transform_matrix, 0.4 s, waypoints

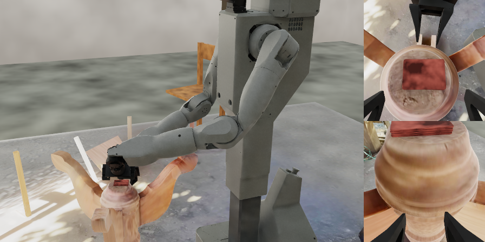R 606 -48 697, 38 83 -41, 91 -41 0, 44. L 649 73 806, -19 -62 -76, -96 29 0, 89. Camera 931 1719 1666, -30 -89 -34, -95 32 0
right matrix: 0.166 0.911 0.377 0.606 0.376 -0.412 0.830 -0.048 0.912 0.004 -0.411 0.697; gripper: 0.044
left matrix: -0.220 -0.958 -0.186 0.649 -0.728 0.288 -0.622 0.073 0.649 -0.002 -0.761 0.806; gripper: 0.089

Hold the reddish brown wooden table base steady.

right matrix: 0.166 0.911 0.378 0.612 0.376 -0.413 0.830 -0.041 0.912 0.004 -0.411 0.698; gripper: 0.045
left matrix: -0.223 -0.957 -0.188 0.647 -0.728 0.292 -0.621 0.061 0.649 -0.001 -0.761 0.796
